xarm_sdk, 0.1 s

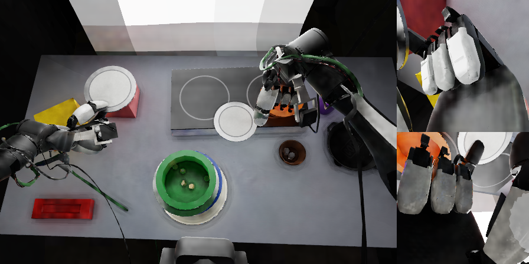R 451 -133 192, -34 71 -62, -65 30 70, 37, tips 43 103 67, 46 40 74, 26 75 5, 39 74 -10, 51 73 -28. L 510 286 128, 97 -20 -16, -16 3 -99, 4, tips 20 -86 73, 20 -55 74, 18 -73 13, 35 -73 3, 51 -72 -7. Camera 150 -8 870, 36 4 -93, 2 -100 -4
right.set_servo_cartesian([450.9, -133.4, 192.5, 131.4, 21.2, -137.0])
right.set_gripper_position(325)
right.move_thumb(43.5, 103.3, 67.5)
right.move_index(46.5, 39.9, 73.6)
right.move_middle(25.7, 74.6, 4.9)
right.move_ring(39.1, 74.2, -9.8)
right.move_little(51.5, 73.0, -27.9)
left.set_servo_cartesian([509.7, 285.6, 128.5, -99.2, 0.1, -101.7])
left.set_gripper_position(32)
left.move_thumb(20.5, -86.0, 72.9)
left.move_index(19.5, -55.3, 73.7)
left.move_middle(17.6, -73.0, 13.3)
left.move_ring(34.6, -72.6, 2.8)
left.move_little(51.2, -71.7, -7.2)

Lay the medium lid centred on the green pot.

right.set_servo_cartesian([454.9, -136.3, 192.6, 128.2, 19.9, -144.6])
right.set_gripper_position(373)
right.move_thumb(43.5, 103.1, 67.4)
right.move_index(46.5, 40.1, 73.5)
left.set_servo_cartesian([486.9, 270.8, 138.6, -99.4, -0.4, -108.3])
left.set_gripper_position(0)
left.move_thumb(20.5, -86.1, 72.9)
left.move_middle(17.5, -73.0, 13.2)
